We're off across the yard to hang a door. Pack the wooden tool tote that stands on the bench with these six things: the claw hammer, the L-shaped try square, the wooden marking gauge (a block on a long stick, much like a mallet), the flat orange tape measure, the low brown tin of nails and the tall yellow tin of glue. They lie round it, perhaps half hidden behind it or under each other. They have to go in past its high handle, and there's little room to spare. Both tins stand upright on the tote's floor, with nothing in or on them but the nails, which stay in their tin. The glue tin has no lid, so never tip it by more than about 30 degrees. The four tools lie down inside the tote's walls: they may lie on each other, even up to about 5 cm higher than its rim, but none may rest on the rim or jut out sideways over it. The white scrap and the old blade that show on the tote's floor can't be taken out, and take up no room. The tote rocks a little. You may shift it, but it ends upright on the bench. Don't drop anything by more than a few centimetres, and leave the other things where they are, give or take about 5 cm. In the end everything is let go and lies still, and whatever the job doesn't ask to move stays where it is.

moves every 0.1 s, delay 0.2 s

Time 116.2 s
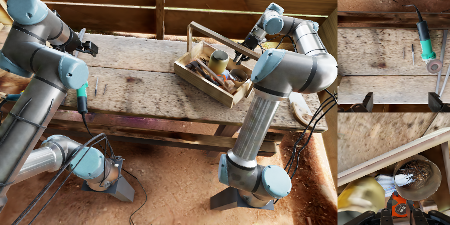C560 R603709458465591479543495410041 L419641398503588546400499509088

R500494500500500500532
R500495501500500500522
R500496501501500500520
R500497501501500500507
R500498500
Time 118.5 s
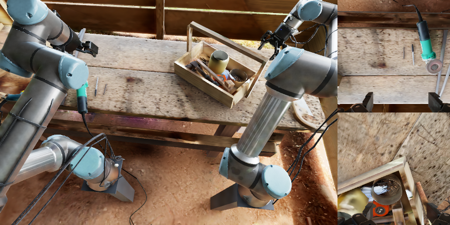C560 R634689450465591479542496410087 L419641398503588546400499509088

R503497499
R501498500
hold
hold
hold
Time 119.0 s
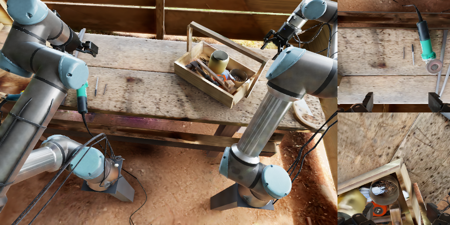C560 R636688449465591479543496410087 L419641398503588546400499509088

hold
hold
hold
hold
hold
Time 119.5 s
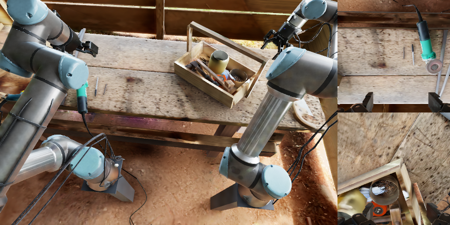C560 R636687449465591479543496410087 L419641398503588546400499509088

hold
hold
hold
hold
hold
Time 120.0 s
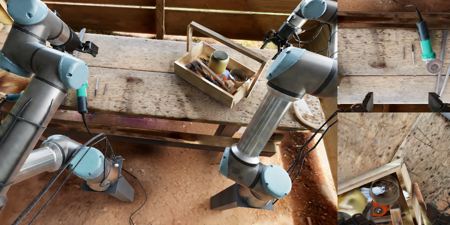C560 R636687449465591479543496410087 L419641398503588546400499509088

hold
hold
